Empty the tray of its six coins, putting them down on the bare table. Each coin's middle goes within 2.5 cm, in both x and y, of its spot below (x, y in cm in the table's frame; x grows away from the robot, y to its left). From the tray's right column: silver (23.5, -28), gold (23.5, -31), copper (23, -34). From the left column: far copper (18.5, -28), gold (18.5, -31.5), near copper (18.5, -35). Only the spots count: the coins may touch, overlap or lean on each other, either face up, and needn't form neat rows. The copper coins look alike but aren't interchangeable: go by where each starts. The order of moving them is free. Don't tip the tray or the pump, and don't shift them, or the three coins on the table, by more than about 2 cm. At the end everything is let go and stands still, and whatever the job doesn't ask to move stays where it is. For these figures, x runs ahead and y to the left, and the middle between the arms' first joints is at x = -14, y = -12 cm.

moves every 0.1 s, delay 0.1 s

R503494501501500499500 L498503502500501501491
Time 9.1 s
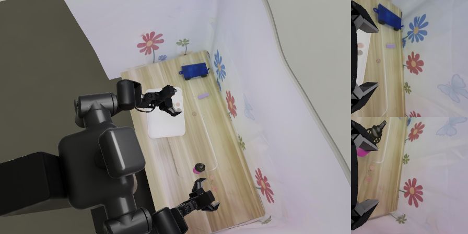C574 R547804258572558538545502411107e442797208 L511805365579559516520500402107e397798342

R506487502502500497500 L496506503501502502492
R510475504503500494500 L492511506501503504486
R513468505504500493500 L490516508501505505490
R517462506505500491500e524504500 L488520510502506508485e485486534
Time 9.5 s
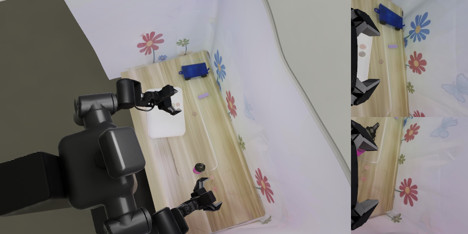C574 R549798259575554540545503411107e445798209 L509808366578562513516501401095e395796346

R519458506505501490500e528504499 L487522510503507509490e487484539
R521458502504501490500 L487521514504508510485
R520457505504500490500 L486523511503510511490
R516464505504500492500 L487521511504511512486
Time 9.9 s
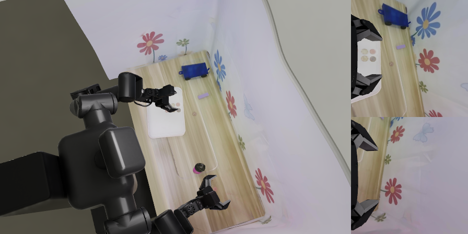C574 R557782262581541543546503411107e454800211 L504817370570571507503506400078e391790360

R512471504504501493500 L487522511504511513490
R507482502502501496500e513498493 L488521510504513514486
R504489501501500498500e511497487 L487521510504514515490e511470550
R505495496 L488521511505514516486e517466551
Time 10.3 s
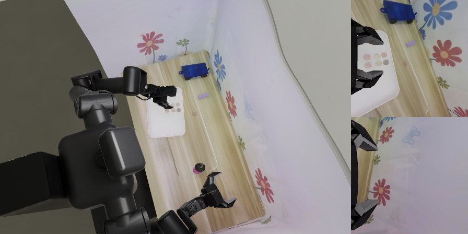C574 R560772264584533544546503411107e462800212 L498826373555583499484510402063e393782376

R502498499 L488521513506515516490
L487521511505516518485
Re501496485 L487521511505517519490
Re501495481 L488520512506518519486
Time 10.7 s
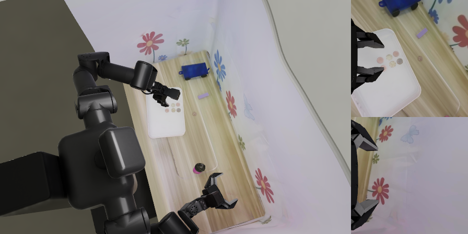C574 R561771264584532544546503411107e463800210 L493835377532595495460509409046e403768394

R502502496 L489519513507518519490
L491516510505515516493
L494512507504512513500
Re500494482 L497508504503508509500
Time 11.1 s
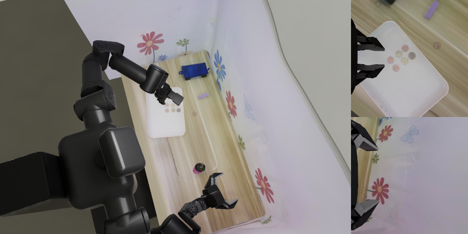C574 R561771263584532544545502411107e464798205 L488843381507600498438502421035e418759403

Re501492477 L499505502502505505500
R501503498 L500502501501503502500
hold
hold
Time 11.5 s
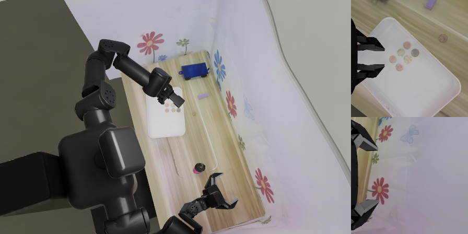C574 R561771263584532544545503411107e465796200 L487844382500600500433500426034e423758404

hold
hold
L502505495
L503509490
L502514491
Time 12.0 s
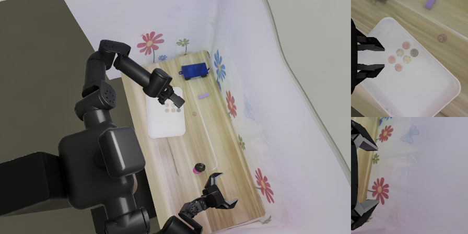C574 R561771263584532544545503411107e465796200 L488845381500600500433500426034e423759403

L500517497
L498519500
L498519499
L498514499
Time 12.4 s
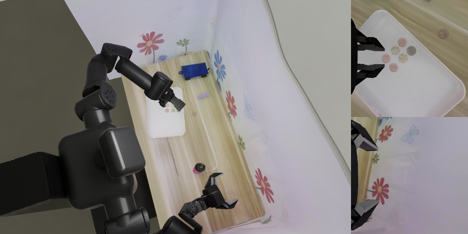C574 R561771263584532544545503411107e465796200 L489852380500600500433500426034e424763402

L499509499
L500505499
L499504499
L499502499500500500495
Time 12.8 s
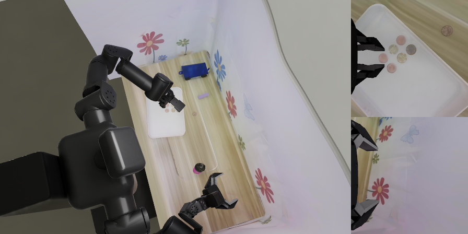C574 R561771263584532544545503411107e465796200 L488855380500600500433500426034e424764401

L499501499500499500495
L499501499500499500490
L500502500500500500490e502497502
L500502500500500500490e502497502
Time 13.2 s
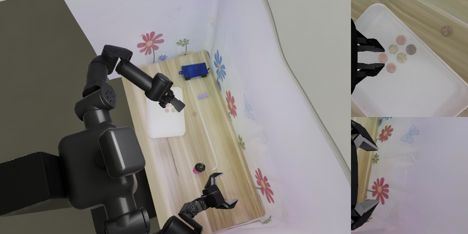C574 R561771263584532544545503411107e465796200 L488855380500600500434500425028e424765401

L500502501500500500490
L499502501500500500495
L498502501500500500495
L498498500501500500495
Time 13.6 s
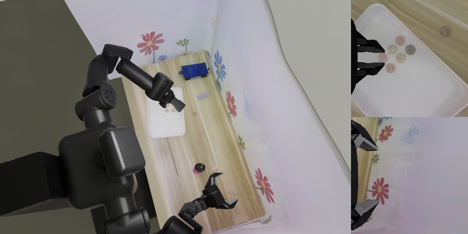C574 R561771263584532544545503411107e465796200 L489855380500600499433500425025e425764401

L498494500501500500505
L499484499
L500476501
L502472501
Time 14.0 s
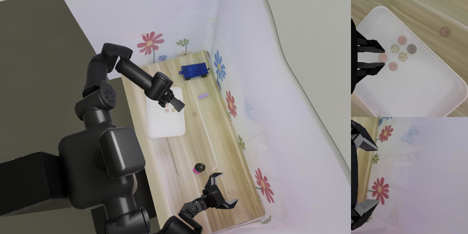C574 R561771263584532544545503411107e465796200 L488851380500600500433500425025e425762402

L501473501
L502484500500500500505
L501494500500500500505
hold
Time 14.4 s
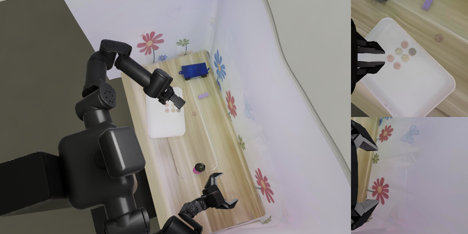C574 R561771263584532544545503411107e465796200 L488843380500600500433500425019e424759404

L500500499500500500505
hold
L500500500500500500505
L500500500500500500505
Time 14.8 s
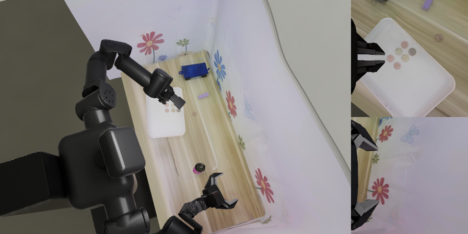C574 R561771263584532544545503411107e465796200 L488843380500600500433500425013e424759404

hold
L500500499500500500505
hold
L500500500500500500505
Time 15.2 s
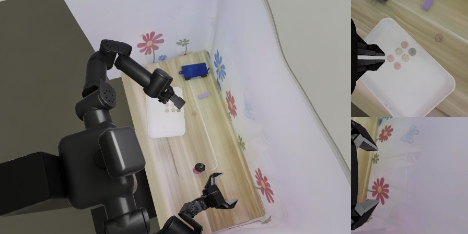C574 R561771263584532544545503411107e465796200 L488843380500600500433500425008e424759404

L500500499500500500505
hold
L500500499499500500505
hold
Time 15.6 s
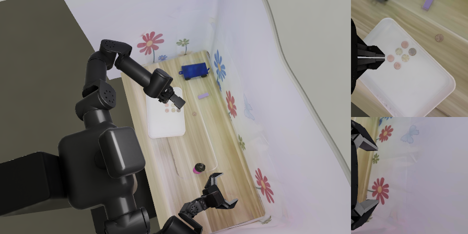C574 R561771263584532544545503411107e465796200 L488843380500600500433500425003e424759404

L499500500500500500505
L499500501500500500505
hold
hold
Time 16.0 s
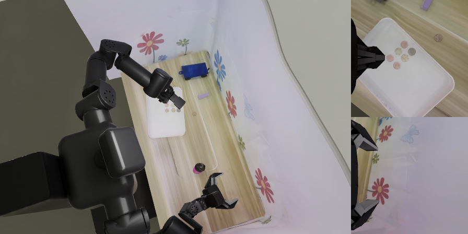C574 R561771263584532544545503411107e465796200 L488843380500600500433500426000e424759404

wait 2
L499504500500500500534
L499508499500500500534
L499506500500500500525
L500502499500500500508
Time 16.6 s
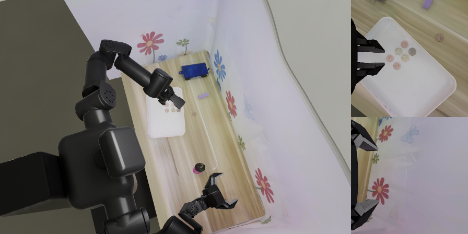C574 R561771263584532544545503411107e465796200 L488844380500600500433500425029e424759404

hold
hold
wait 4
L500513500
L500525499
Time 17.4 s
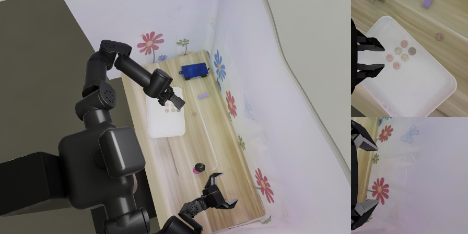C574 R561771263584532544545503411107e465796200 L489845380501600500433501425033e424760403

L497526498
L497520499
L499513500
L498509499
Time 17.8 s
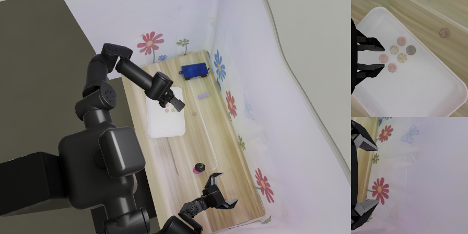C574 R561771263584532544545503411107e465796200 L488854380501600500433500425033e424763402

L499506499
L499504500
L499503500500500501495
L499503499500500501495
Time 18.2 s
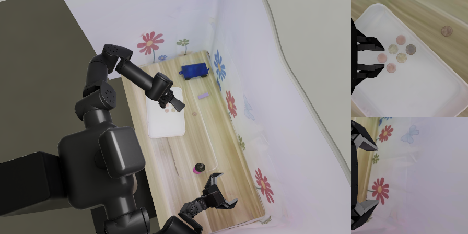C574 R561771263584532544545503411107e465796200 L488855380500600500434500425034e425764401

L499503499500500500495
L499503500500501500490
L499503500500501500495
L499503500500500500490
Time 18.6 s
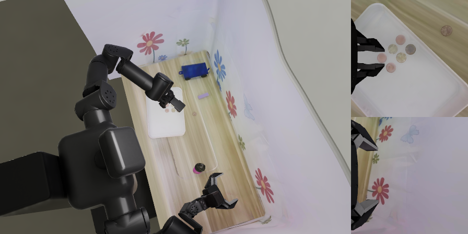C574 R561771263584532544545503411107e465796200 L489855379500600500433500425029e425764401

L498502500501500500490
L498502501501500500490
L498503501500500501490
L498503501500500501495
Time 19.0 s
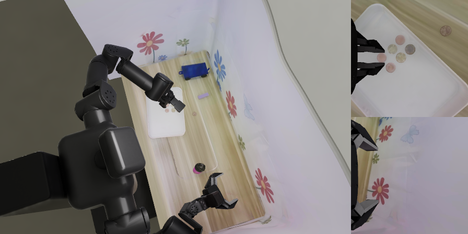C574 R561771263584532544545503411107e465796200 L489855379500600500433500426025e425764401

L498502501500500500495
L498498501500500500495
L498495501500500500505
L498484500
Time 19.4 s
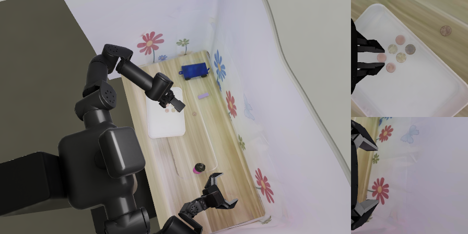C574 R561771263584532544545503411107e465796200 L488855380500600500433500426025e425763401

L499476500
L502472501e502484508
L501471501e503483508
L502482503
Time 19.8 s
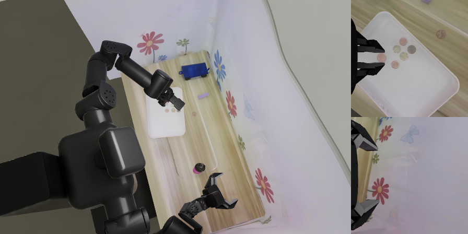C574 R561771263584532544545503411107e465796200 L488846379500600499433499425025e425759403

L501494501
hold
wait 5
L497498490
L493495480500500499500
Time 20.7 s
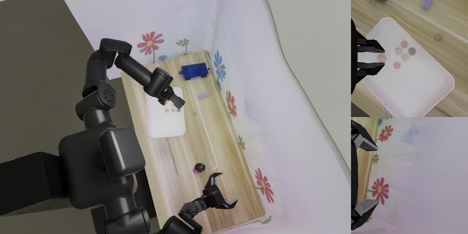C574 R561771263584532544545503411107e465796200 L488842379500600500433500425025e425758404

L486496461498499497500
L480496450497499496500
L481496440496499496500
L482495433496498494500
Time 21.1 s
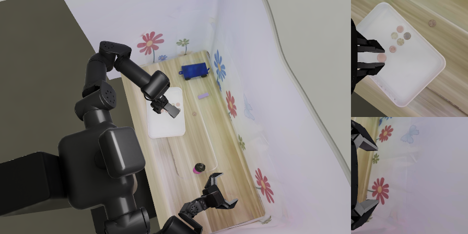C574 R561771263584532544545503411107e465796200 L481841364504600498434501425025e424762402

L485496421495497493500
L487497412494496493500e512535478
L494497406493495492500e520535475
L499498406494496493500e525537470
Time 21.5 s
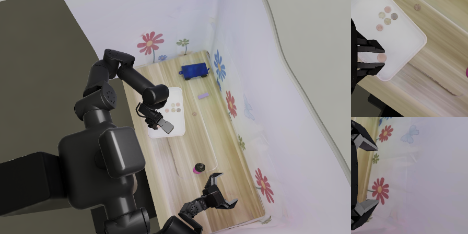C574 R561771263584532544545503411107e465796200 L478840339514599494438504422025e427771396

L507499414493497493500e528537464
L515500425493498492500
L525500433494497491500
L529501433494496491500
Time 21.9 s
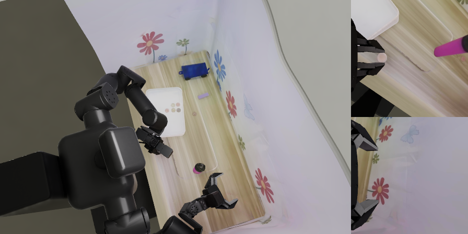C574 R561771263584532544545503411107e465796200 L483839306527595486443504418025e437785381

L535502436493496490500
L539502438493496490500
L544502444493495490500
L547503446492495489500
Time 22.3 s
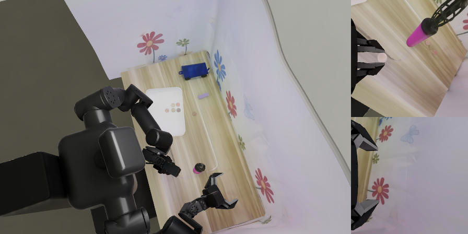C574 R561771263584532544545503411107e465796200 L499840280542588480449505414025e445795363

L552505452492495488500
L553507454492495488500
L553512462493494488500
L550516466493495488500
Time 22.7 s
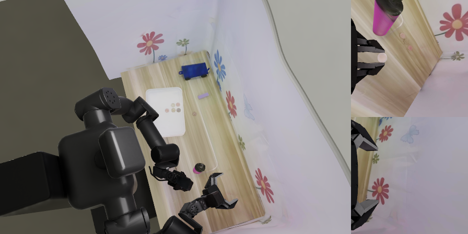C574 R561771263584532544545503411107e465796200 L521842260559576473457502410025e452797349

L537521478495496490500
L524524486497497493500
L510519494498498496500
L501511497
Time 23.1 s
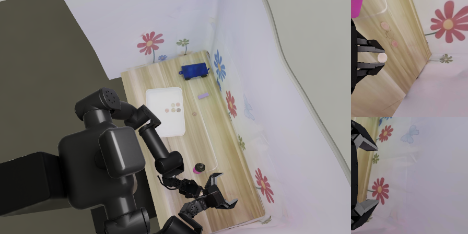C574 R561771263584532544545503411107e465796200 L535849252570565471462500407025e455797340

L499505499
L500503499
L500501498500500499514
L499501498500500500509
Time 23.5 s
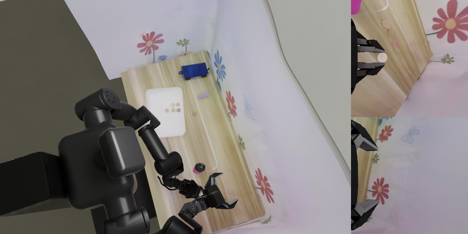C574 R561771263584532544545503411107e465796200 L535851252571565471463500407027e454797339

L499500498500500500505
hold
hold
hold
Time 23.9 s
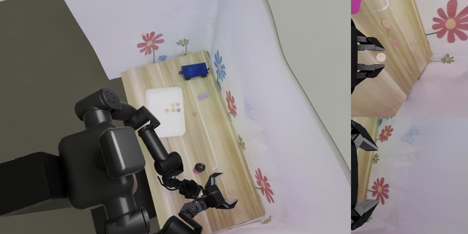C574 R561771263584532544545503411107e465796200 L535851252571565472463500407034e454797339

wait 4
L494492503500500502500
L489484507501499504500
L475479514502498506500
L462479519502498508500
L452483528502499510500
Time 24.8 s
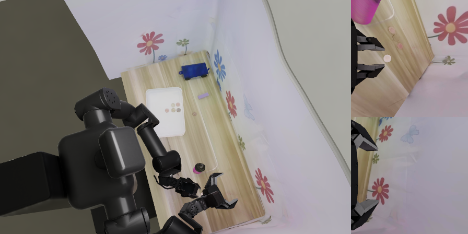C574 R561771263584532544545503411107e465796200 L527845256567570475465500406034e451798343

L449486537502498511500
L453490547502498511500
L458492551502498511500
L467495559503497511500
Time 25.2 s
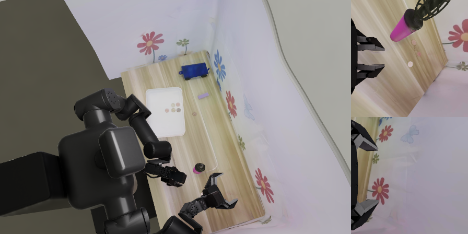C574 R561771263584532544545503411107e465796200 L507841272554581479467498406034e441798356

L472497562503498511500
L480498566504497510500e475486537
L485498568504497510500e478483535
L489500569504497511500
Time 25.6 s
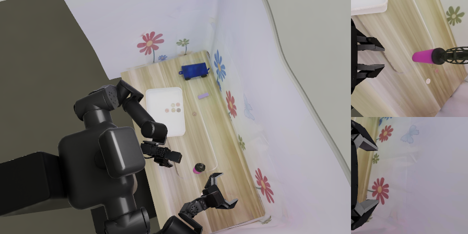C574 R561771263584532544545503411107e465796200 L496840297540590485470497405034e432793372

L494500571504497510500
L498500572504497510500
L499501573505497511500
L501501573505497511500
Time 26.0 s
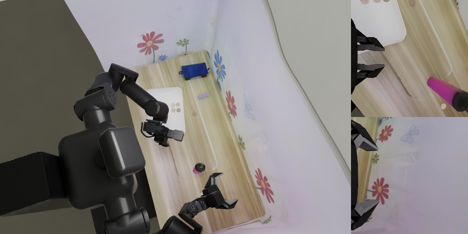C574 R561771263584532544545503411107e465796200 L492841325525596490473497404034e428782387

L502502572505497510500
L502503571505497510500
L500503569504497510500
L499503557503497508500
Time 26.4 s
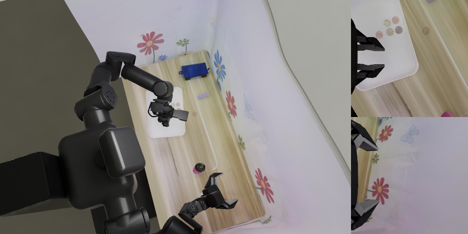C574 R561771263584532544545503411107e465796200 L491842353509600496476498403034e429771397

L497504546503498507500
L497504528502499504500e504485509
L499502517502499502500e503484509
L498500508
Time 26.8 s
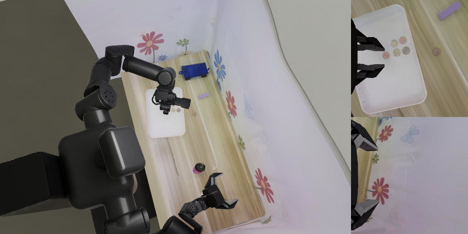C574 R561771263584532544545503411107e465796200 L490844368500600499479499402034e430765400

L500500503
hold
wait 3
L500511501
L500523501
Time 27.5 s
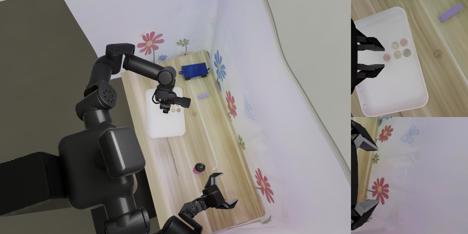C574 R561771263584532544545503411107e465796200 L490845370500600501479501402034e431764401

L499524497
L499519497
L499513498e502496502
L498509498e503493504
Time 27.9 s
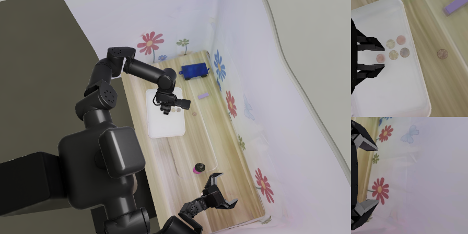C574 R561771263584532544545503411107e465796200 L490854370500600500479500402034e431767399

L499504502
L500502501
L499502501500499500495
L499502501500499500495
